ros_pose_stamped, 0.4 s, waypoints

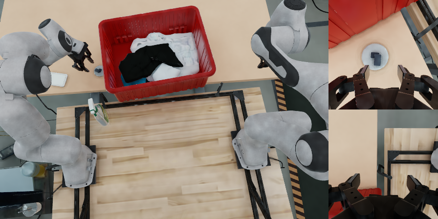R 330 -471 302, -1 -1 -100, -100 3 1, 85. L 504 386 88, -14 -30 -94, -91 42 1, 52. Camera -183 5 1217, 32 -2 -95, -10 -100 -1
right_pose: {position: {x: 0.3301, y: -0.4708, z: 0.3017}, orientation: {x: 0.697, y: -0.717, z: 0.001, w: 0.009}}
right_gripper: {position: 0.0849}
left_pose: {position: {x: 0.5040, y: 0.3855, z: 0.0880}, orientation: {x: 0.530, y: -0.831, z: 0.087, w: 0.143}}
left_gripper: {position: 0.0516}

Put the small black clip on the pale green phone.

left_pose: {position: {x: 0.5211, y: 0.3775, z: 0.0712}, orientation: {x: 0.515, y: -0.836, z: 0.096, w: 0.160}}
left_gripper: {position: 0.0520}
